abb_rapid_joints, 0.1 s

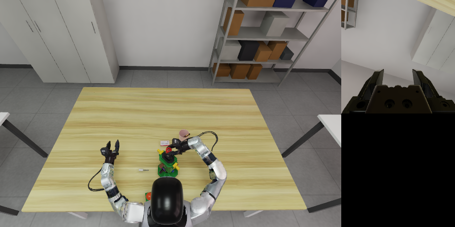R joints -81 -53 47 10 56 40 65, 309 -4 279, -1 85 -52, -100 1 4, 34. L joints -19 30 40 -9 -42 42 -16, 369 318 263, 100 1 9, 2 94 -33, 49. Camera -130 5 1116, 65 -2 -76, 0 -100 3
T_ROB_R: MoveAbsJ [-80.7,-52.6,47.5,9.9,56.1,40.3,64.7], vmax, fine, tool0;
T_ROB_R: g_MoveTo 33.9;
T_ROB_L: MoveAbsJ [-18.8,30.4,40.1,-9.4,-42.1,41.7,-15.8], vmax, fine, tool0;
T_ROB_L: g_MoveTo 49.4;

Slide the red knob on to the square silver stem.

T_ROB_R: MoveAbsJ [-80.8,-52.6,46.8,9.7,56.0,38.9,64.9], vmax, fine, tool0;
T_ROB_R: g_MoveTo 0.0;
T_ROB_L: g_MoveTo 48.6;
